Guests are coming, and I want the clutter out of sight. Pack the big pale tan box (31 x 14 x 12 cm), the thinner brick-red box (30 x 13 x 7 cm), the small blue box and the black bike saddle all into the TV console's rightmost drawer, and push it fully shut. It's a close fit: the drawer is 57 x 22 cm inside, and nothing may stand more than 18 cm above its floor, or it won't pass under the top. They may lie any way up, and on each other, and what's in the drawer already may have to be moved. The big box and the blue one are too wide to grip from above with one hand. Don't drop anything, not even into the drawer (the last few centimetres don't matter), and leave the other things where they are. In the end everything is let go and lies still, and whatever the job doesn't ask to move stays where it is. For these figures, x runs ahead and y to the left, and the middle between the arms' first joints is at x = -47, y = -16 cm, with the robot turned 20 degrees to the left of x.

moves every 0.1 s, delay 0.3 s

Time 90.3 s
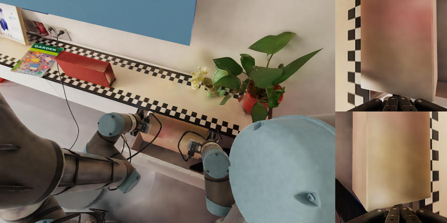C558 R547689324515584553529445579000 L470689352520585548471552420000

R499526500503500499500 L502523501503500499500
R500525501 L502524501503500499500
R500525501 L503524501503500499500
R500525501502500499500 L503524501
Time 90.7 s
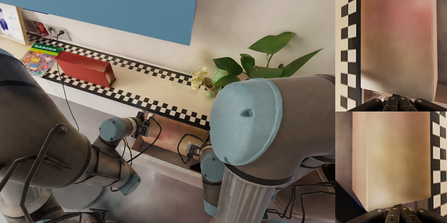C558 R547695325516582555528443577000 L470695352522584550471555421000

R501525501 L504524501
R502524502 L505523502
R502519501 L505517502
R502516504 L505514505
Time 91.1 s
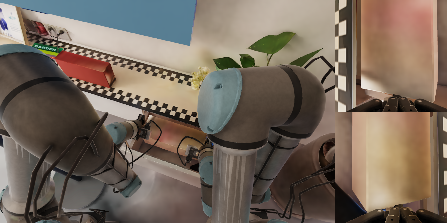C558 R547701325517581556528441576000 L471701352522583552472556422000

R503514506499499501500 L506512507499501499500
R503511507 L506510508
R503510509497499501500 L506509509498501500500
R503509509497500501500 L506508509
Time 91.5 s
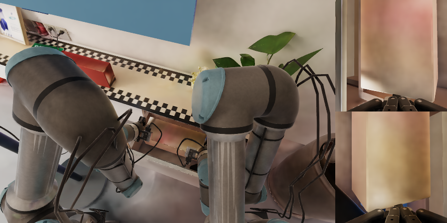C558 R547705326517581557528441576000 L471705353522582552472557422000

R503509509497500501500 L505507509497500501500
R502507509497500501500 L505506509
R502506509 L505506509497500500500
R502505508 L505505508
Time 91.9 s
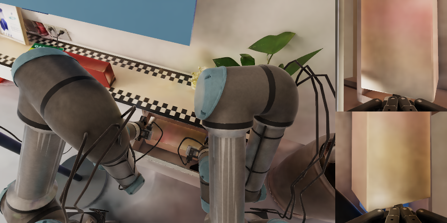C558 R548708328517582555528443577000 L472708355522583551471555422000

R502505507498499501500 L505505508498501500500
R502505507 L504504507
R501504506498499501500 L504504506498501500500
R501504506 L504504505
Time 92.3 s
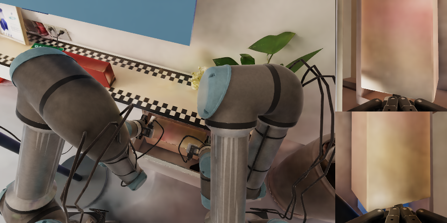C558 R549709330516583554529444578000 L473709357521584549471554421000

R501503505 L504503504
R500503504498500501500 L504503504498500500500
R500503503 L503503503
R500504503 L503503503
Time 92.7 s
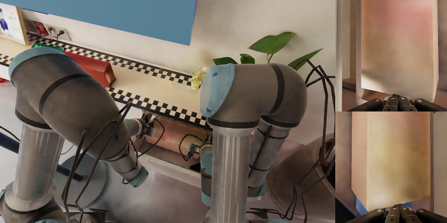C558 R550710331516584552529445579000 L473710359521585548471552420000

R500504502 L503503502
R500504502 L503503502
R500504502499500501500 L503504502499500500500
R500505501 L503504502
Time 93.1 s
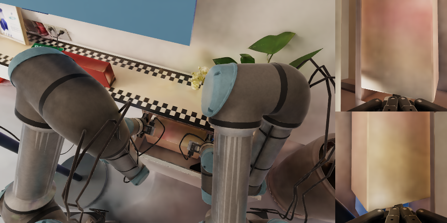C558 R550711332515584552529446579000 L474711360521586547471551419000

R500505501498500501500 L503504502498500500500
R500505501 L503503502
R500505501 L503503502
R500504502498499500500 L503503502
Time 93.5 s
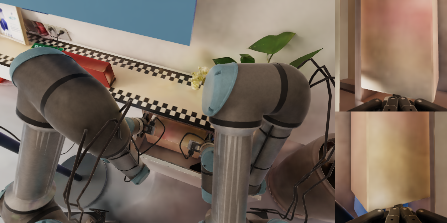C558 R550711333515584551530447579000 L474712360520586547471551419000

R500504502 L503503502
R499503501 L502502501
L502501501
L502501500
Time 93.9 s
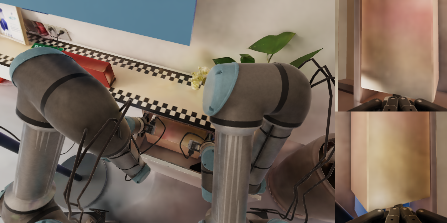C558 R550712333515585550530448580000 L474712361520587546471550418000

L502500500
L503500500
L503500500
L502500500
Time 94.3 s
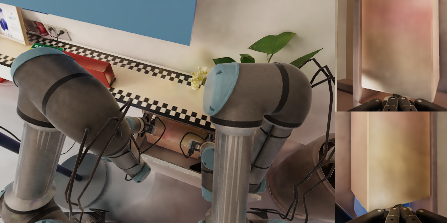C558 R550713333515585550529448580000 L474713361520587546471550418000

L502500500
L502500500
L502500500
L502499500
L502499500
L502499500
R502501498 L501499501
R504501498 L499499501
R504500497
R504500497
R503500497
R503501497
R501496494 L499494498
R500491492 L498489495
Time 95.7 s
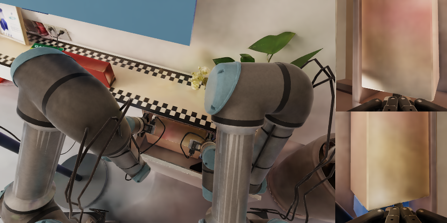C558 R551712333514585550529448580000 L474713361520587545471549418000

R499487489 L497484493
R499483488 L495482490
R499482487 L495481489
R499481486 L495480489
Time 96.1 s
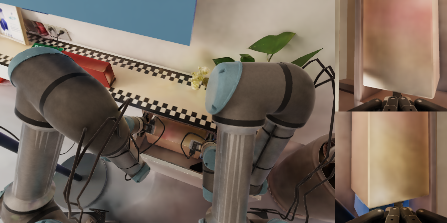C558 R551711332514585550529448580000 L474711361521587546471550418000

R498481486 L495480488
R498481486 L495480488
R499485489 L496485491
R499490492 L498490493
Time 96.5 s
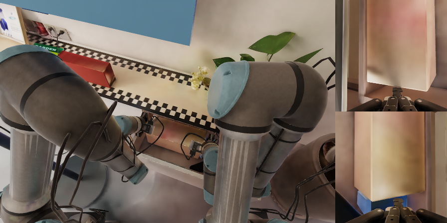C558 R551706330514585550529448580000 L472706358521587546471550418000

R500495494 L499495496
R500498496 L499498497
R500500497
R500500498
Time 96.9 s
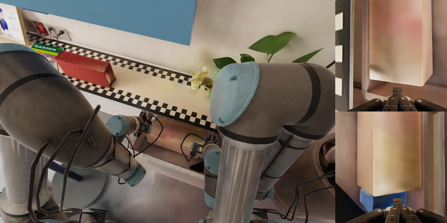C558 R550703328514585550529448580000 L472703356521587546471550418000

R500501498
hold
hold
hold
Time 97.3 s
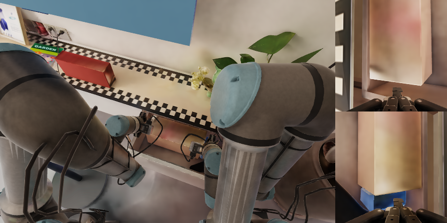C558 R550703327514586550529448581000 L471702356521587546471550418000

hold
R500496497500500500540 L499496497499500501540
R500492494500500500540 L498492493499500501540
R500488492500500500540 L496488490499500501540
R500484491500500501540 L495486488499500501540
R501483490498500501540 L493485488497500503540
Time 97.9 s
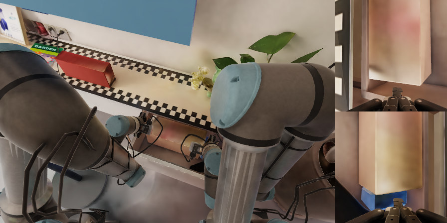C558 R550702326514586549529449581000 L471702355520587545471549418000

R501482490497500501540 L492484488496499506540
R502481490495500502540 L490484489493498509540
R503480490494500502540 L489483490491498512540
R503479491493500503540 L487483491489497514540
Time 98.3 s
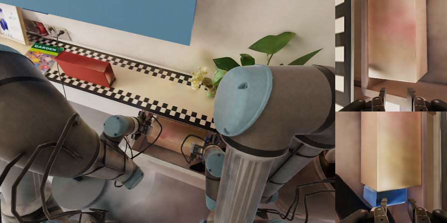C558 R550699324514586549529449581039 L470699353519588544470548418039

R503479491492500503530 L487482492488497516534
R503479491492500503516 L486482492487497516519
R503479491492500503508 L486481492487497517508
R504479492492500503500 L486481492487497517506
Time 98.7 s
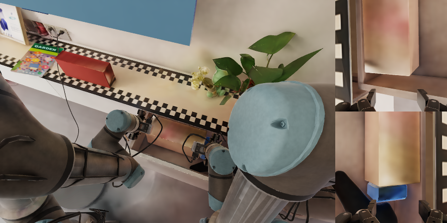C558 R551694321512589544530455584079 L467695350508593537467538413079

R504479492492500503500 L486481492487496517500
R504478492492500503500 L486481492487496517500
R504478492492500503500 L486481492487496517500
R504478492491500503500 L486481492487496517500
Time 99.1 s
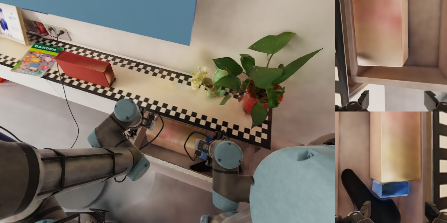C558 R551690319510592537531462587087 L463691348493596527465523409087

R503478492491500503500 L486480492487497517500
R503479493493500502500 L489481494490498513500
R502480495496500502500 L491481496493498509500
R502481496 L493482497496499505500
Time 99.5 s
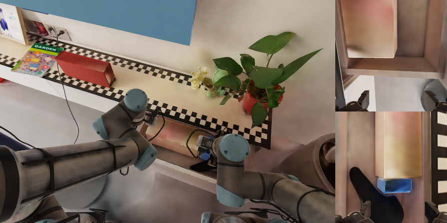C558 R552685317507595530532469589087 L460687346478596516466508406087

R501482498 L495483498
R501482498 L496483499
R501482499 L496483499
R501486499 L497487500
